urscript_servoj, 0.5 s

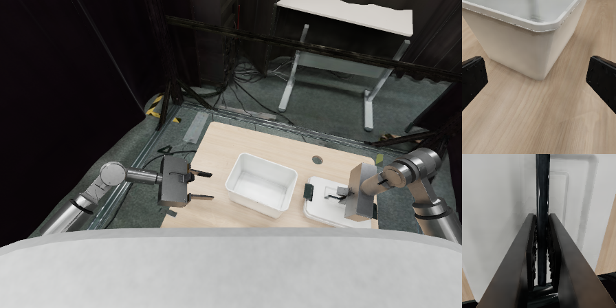R joints 117 -59 -111 -105 33 108 -46, 370 -410 87, 19 -6 -98, 92 -32 21, 7. L joints -93 -80 124 -103 -57 61 56, 413 82 123, 9 -86 -51, -99 -11 0, 83. Torso joints 225. Base. Camera 62 0 852, 56 0 -83, 0 -100 0
servoj([2.0382, -1.0224, -1.9308, -1.8381, 0.5696, 1.8911, -0.7992]) # right
rq_move(235) # right
servoj([-1.6236, -1.3995, 2.1693, -1.7987, -0.9925, 1.0680, 0.9849]) # left
rq_move(29) # left
set_torso([0.225])
set_base([0.000, 0.000, 0.0000])

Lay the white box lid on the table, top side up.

servoj([2.0363, -1.0225, -1.9309, -1.8389, 0.5686, 1.8926, -0.8015]) # right
rq_move(255) # right
servoj([-1.6221, -1.4011, 2.1678, -1.7986, -0.9923, 1.0658, 0.9863]) # left
rq_move(33) # left
set_torso([0.220])
set_base([0.000, 0.000, -0.0001])
